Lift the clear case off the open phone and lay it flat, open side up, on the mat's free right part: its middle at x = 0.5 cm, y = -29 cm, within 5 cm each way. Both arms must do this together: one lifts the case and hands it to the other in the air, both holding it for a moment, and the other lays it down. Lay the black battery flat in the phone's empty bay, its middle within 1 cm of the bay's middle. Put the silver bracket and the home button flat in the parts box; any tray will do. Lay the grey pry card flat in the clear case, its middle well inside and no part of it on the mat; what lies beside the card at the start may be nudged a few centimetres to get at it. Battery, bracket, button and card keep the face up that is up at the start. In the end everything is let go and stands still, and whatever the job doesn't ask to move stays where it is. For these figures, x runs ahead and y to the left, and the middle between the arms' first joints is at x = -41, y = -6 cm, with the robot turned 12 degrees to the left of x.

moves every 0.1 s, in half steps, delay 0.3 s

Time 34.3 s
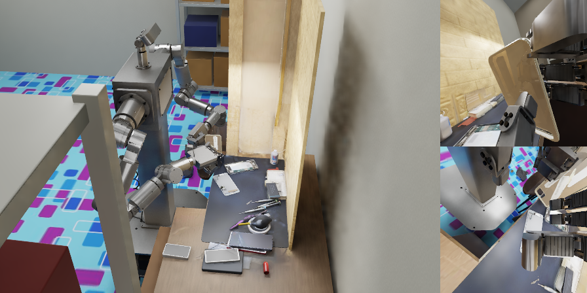C534 R482800637483593533402488482098e406780536 L491800671579513440443478420000e451780776

R515498489512506503506 L496486502483492506500
R519498489524512509506 L496476500475488507500
R512500492515508504500 L496484502485492505500
R513498494515508504505 L496486495485494505500
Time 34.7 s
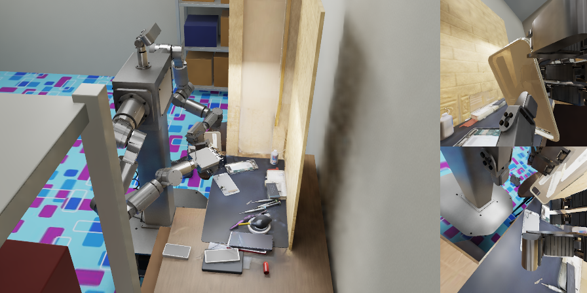C534 R485798634481587545402486485099e404779534 L491796672582506444448466421000e446782776

R518496492524510509505 L497478488478490505500
R513498494517508508500 L496484491483492506500
R510498498513508505500 L498486490485494505500
R513496499518510505500 L498482486482492504500
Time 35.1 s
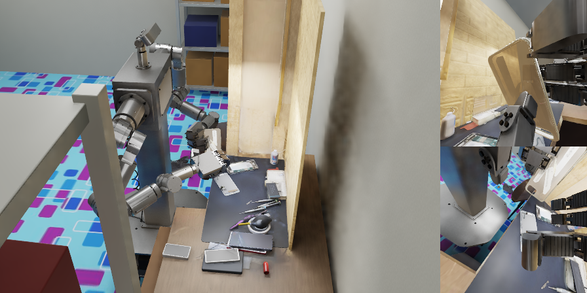C534 R488797632480578559402483490104e399779537 L491792671586501449455453424000e440783773

R511494500518508507500 L497480484480490505500
R506496499511504504500 L498490490489494505500
R506490513515508504500 L498484486485494505500
R508480527526512508500 L497472479474488505500
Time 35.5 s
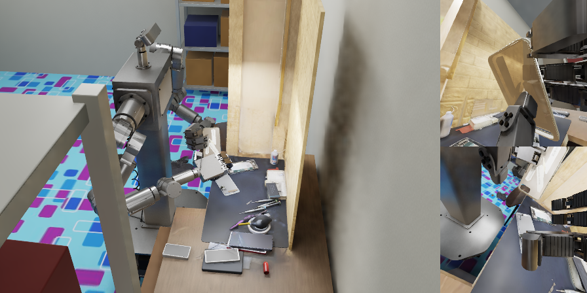C534 R490797631481570568402479494105e395780541 L490789669589497454460443428000e436784769

R506474532526512510500 L496472477473488508500
R502474534526512510500 L496476477473490508500
R503478527521510508500 L499480483478490505500
R503484521513508505500 L499484487486494504500
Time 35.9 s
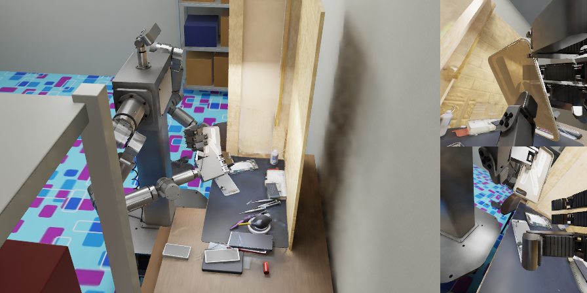C534 R492794634482559579403475496105e391782549 L490785666592494461467432434000e432784762

R500492511507504501500 L499492494494498501500
hold
hold
hold
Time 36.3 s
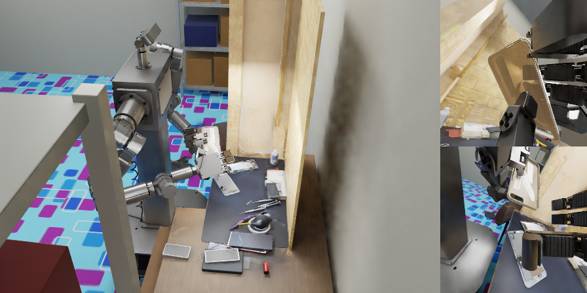C534 R493789640486545588405470500105e386782561 L489780662595492469474421444000e429783754

hold
R497504503
R494508507499500498500
R494508507498500496500
R494506507
R494506505499500498500
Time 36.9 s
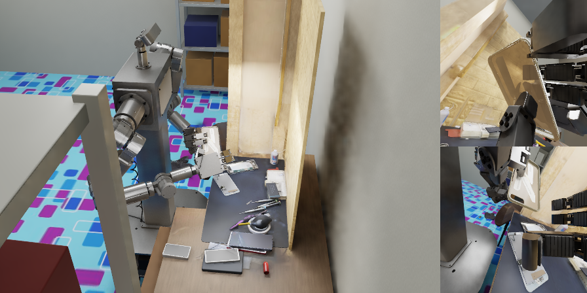C534 R492790641486544589405470499105e385782563 L489780662595492469475421444000e429783754

R495506504498500496500
R495506504
R497504503
R498504505502502499500e491496515
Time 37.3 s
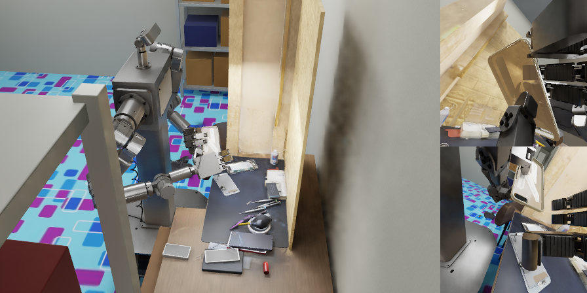C534 R491791642487545588404472500105e384781564 L489780662595492469474421444000e429783754

R498504505e491496515
R499504503
R499502503
R499502503
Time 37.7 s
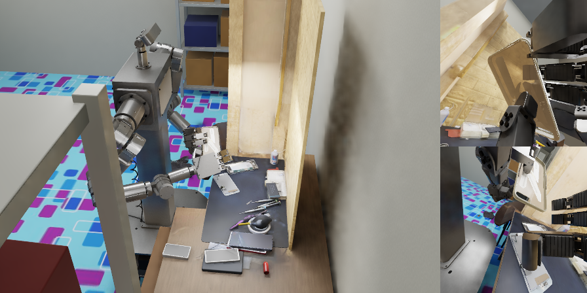C534 R490792643488545588404473500105e383781566 L489780662595492469474421444000e429783754

R499504503
R498504505
R500502504
R499502503
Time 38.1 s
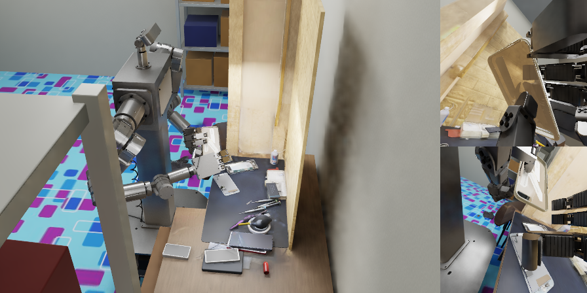C534 R490793644488545589404473500105e382781567 L489780662595492469474421444000e429783754

R499504503
R500502504
R499502503
R498502501499500498492
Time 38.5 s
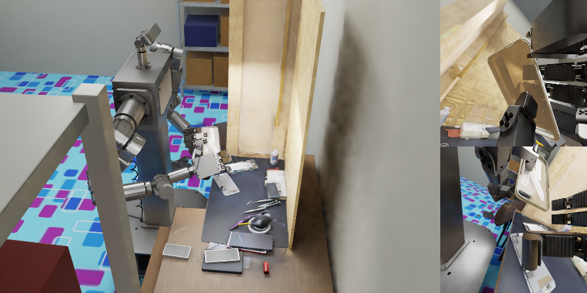C534 R490794644488545589404473500105e382781568 L489780662595492469474421444000e429783754

R498500501499500498492
R500500500500500500488
R501502502500500500486
R501500502500500500492
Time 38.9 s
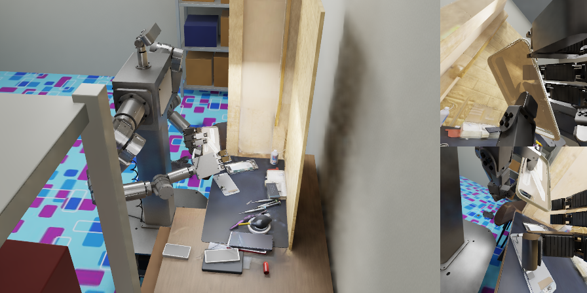C534 R489794645488545588403474500098e382781569 L489780662595492469474421444000e429783754

R500500500500500500486
R500500500500500500496
hold
hold
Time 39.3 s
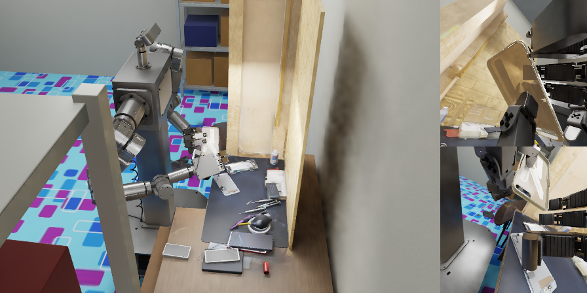C534 R490794645488545588404474501070e382781569 L488780661594491468474421445000e429783754

R500502500500500500506
R500500500500500500505
R500500500500500500505
R500500500500500500505
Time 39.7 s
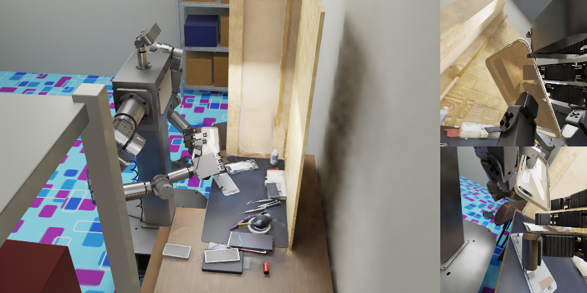C534 R490794645488545588404474501062e382781569 L489780661594492468474421444000e429783754

R500500500500500500505
hold
R500500500500500500505
R500500500500500500505 L500500500500500500514
L497500499500500500512
L495498498500500500522
L495498498500500500516
L485496500500500500515
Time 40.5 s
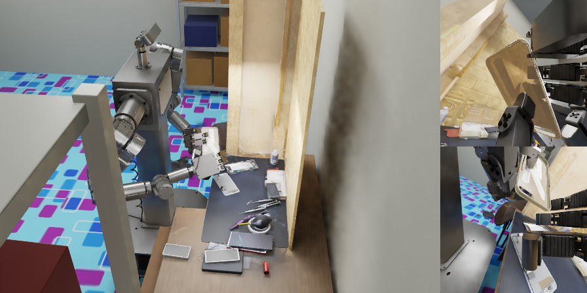C534 R489794645488545588403474501063e382781569 L489780661594492468474421445006e429783754

L477494502500500500510
L483494501
L487496506
L484494507
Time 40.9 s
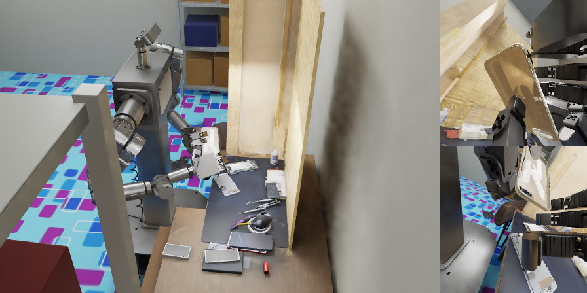C534 R489794645488545588403474501063e382781569 L487779662595491469474421445031e427783754

L482494508
L484494507
L485494507
L487494506
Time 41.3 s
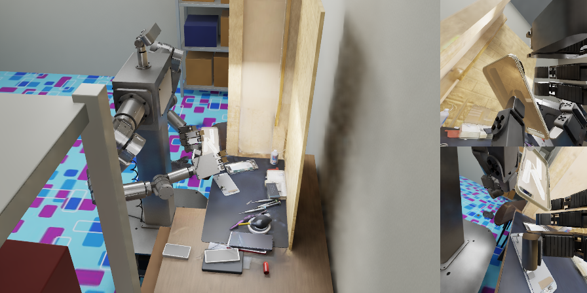C534 R489794645488545588403474501063e382781569 L483778663595491469474421445033e423783756

L489496505
L493498503
L495498504
L494496505
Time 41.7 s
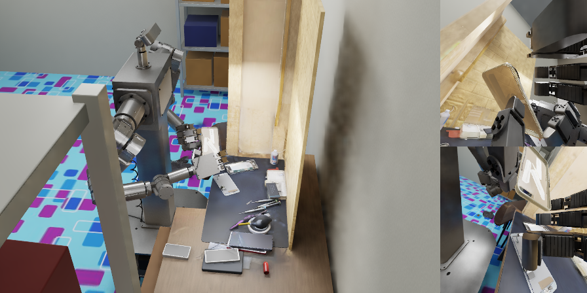C534 R489794645488545588403474501063e382781569 L480776664595491469474421445033e420782758

L494494505
L494496507
L495498504
L495498504
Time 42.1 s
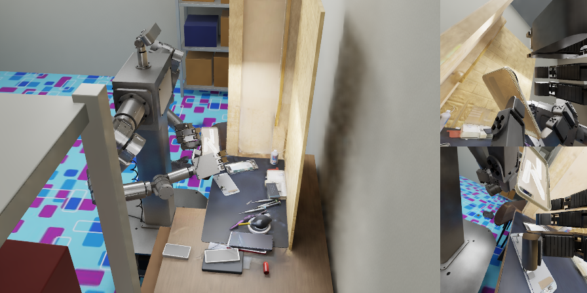C534 R489794645488545588403474501063e382781569 L479776665595491469474421445033e418782759

L495496504
L497496503
L497498503
L497498503
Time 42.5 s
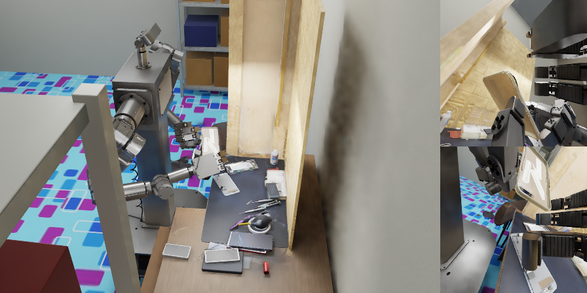C534 R489794645488545588403474501063e382781569 L478775666594491469474421445033e417782760

L496498502
L496498502
L497498503
L497498503
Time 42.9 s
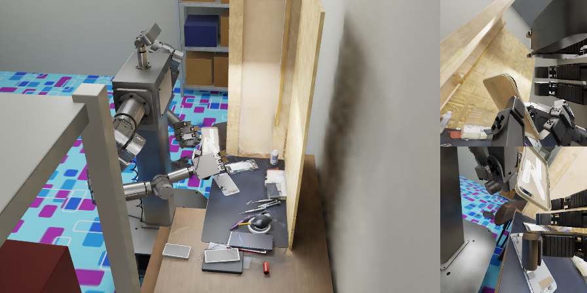C534 R489794645488545588403474501063e382781569 L477774667594491468474421445033e416782761

L497498503
L496498502
L496498502
L497498503
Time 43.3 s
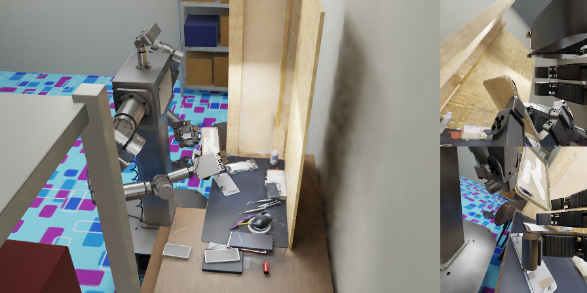C534 R489794645488545588403474501063e382781569 L477774667594491468474421445033e415782761

hold
hold
hold
hold
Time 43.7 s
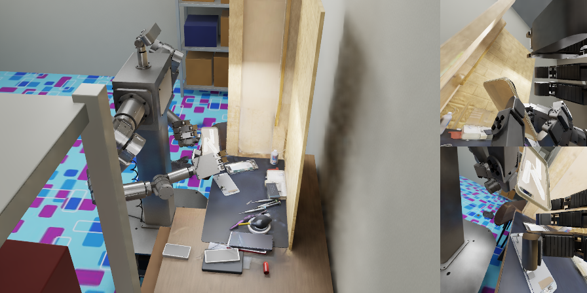C534 R489794645488545588403474501063e382781569 L476773668594491468474421445033e415781762

hold
R501502488497500499500 L501502506501500506500
R505502476494502501500 L502504514502500510500
R506502473494504501500 L501506517502498510500
R505502478496504500500 L502504514504498509500
R505502478494502501500 L502504514504500509500
R505502476493502499500 L501506517502500510500
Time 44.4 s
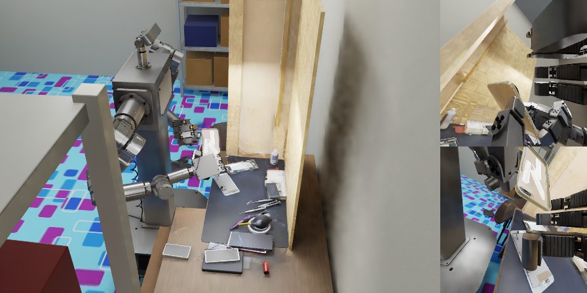C534 R490794642489548587404474502063e382781567 L476774670595496468478420444033e413781764

R506504473493504499500 L501506517502498510500
R505504472494504501500 L503506516503498512500
R503502472494504501500 L503506516503500512500
R505502476495504498500 L500506515502500510500
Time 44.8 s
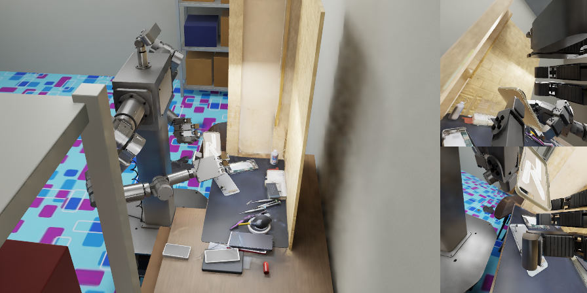C534 R491795638491551585404474505063e381780565 L476775673595503468484420442033e410780766

R505504476495502498500 L500506515504498509500
R504504474494502501500 L503506516504498509500
R504504474494504501500 L503506516502500510500
R504506474493504499500 L503504516503500512500
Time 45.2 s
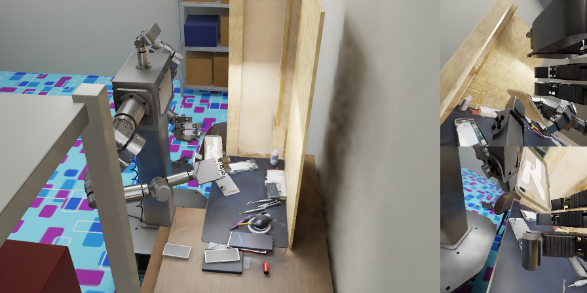C534 R492796631494555583404475510063e380780563 L477776676594513469492420440033e407779770

R506506473493504499500 L503504516503498512500
R505504476494504501500 L501506517502498510500
R502506475494504501500 L501506517502500510500
R504506474493504499500 L502506514504500509500
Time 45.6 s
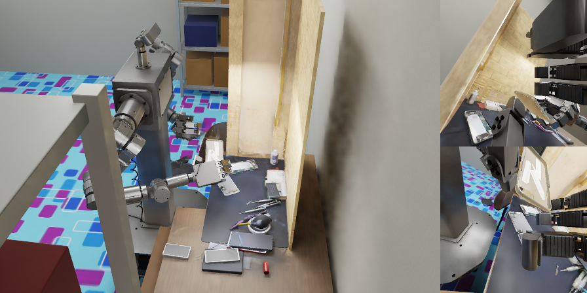C534 R493797626496559580404476513062e379779561 L478777680593522470499421438033e405778773

R504506474491504500500 L502506514504498509500
R504508474491504500500 L501506517502498510500
R503508472493504499500 L501506517503500512500
R503506472494504501500 L502506514503500512500
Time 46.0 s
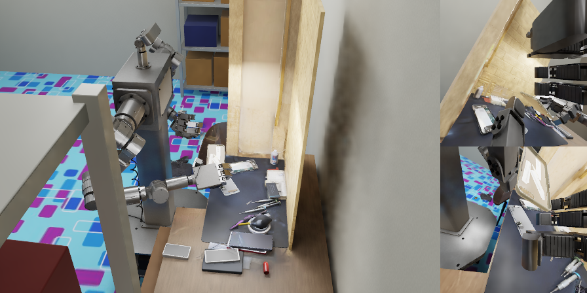C534 R494798620499564577404477518062e378778559 L478779683591530472505423436033e403777776

R502504484 L502504510502498505500
R502504484496502500500 L500504509502498505500
R503506477493504499500 L499506512502500510500
R504508474491504500500 L499506512502500510500
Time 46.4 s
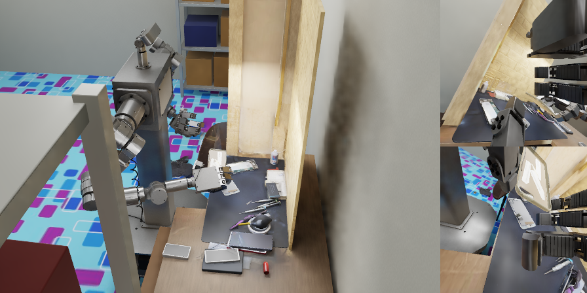C534 R495799615501568574405478521062e377777558 L478780687589537473512425435033e401775779

R503508472491504500500 L499506512502500510500
R503506472493504499500 L499506512502500510500
R504506474493504499500 L501506513504498509500
R502504484 L501506508503498507500
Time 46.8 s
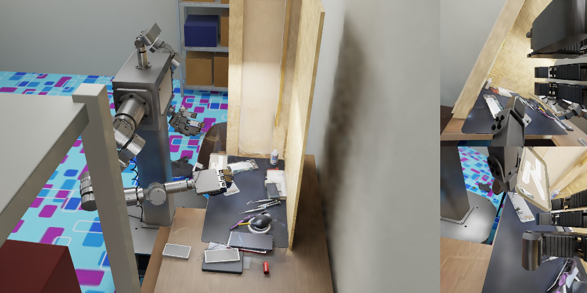C534 R495801610503571570405479525062e376777557 L478781689586544474517427434033e399774781

R501506482496502500500 L499506507503500507500
R502508475494504501500 L498506510502500510500
R504508474494504501500 L498506510502498510500
R502506475493504499500 L498508510502498510500
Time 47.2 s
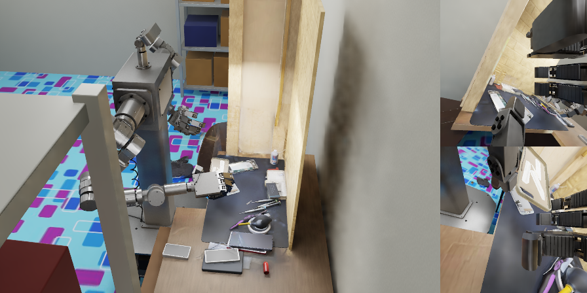C534 R496802605505575566406481528062e375776556 L478783691583550475522430432033e397773783

R501506473491504500500 L498508510502500510500
R501508473494504501500 L498506510504500509500
R502506484 L499504507502500505500
R499506483496502500500 L497506508501500508500
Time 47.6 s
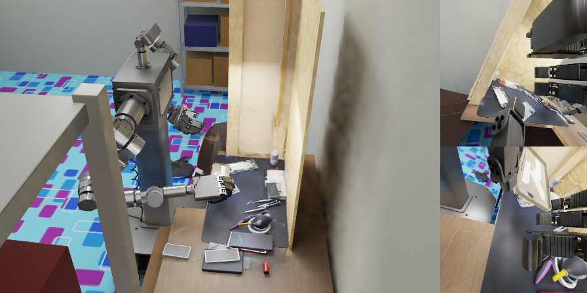C534 R496804599507578562407483532062e374775555 L478784693579557477528433431033e396771785

R498506477493504499500 L498508510503498512500
R499508474493504499500 L499508512504498509500e490494502
R499508472 L497508512504500509500
R497508473496502500500 L497508512503500512500
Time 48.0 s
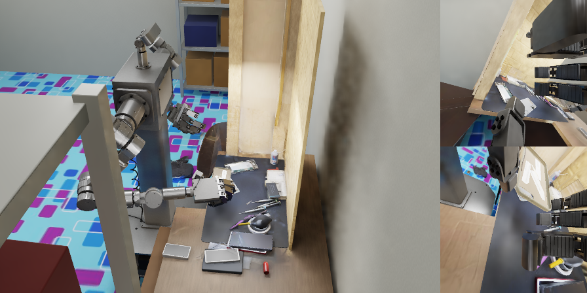C534 R497805595509580559408484535062e374775555 L477786695575563478533437430033e395770787

R496508477494502501500 L498508510503500512500
R496508477496502500500 L500506509502498510500
R496508476496504500500 L498506510502498510500
R496508476496504500500 L498508510504500509500
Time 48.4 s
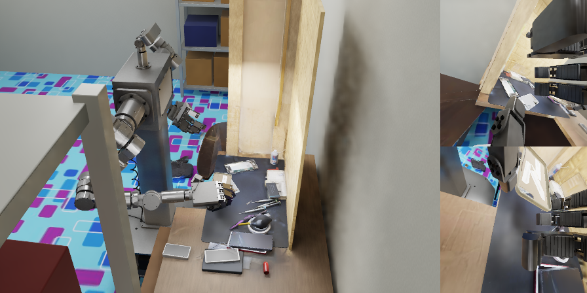C534 R496806589510583555408486538062e372774555 L477787698569569480538442428033e394769789

R495508474496502500500 L498508510504500509500
R493508475496502500500 L498508510502500510500
R494508476496502500500 L499508512502498510500
R497506484 L499504507502498505500
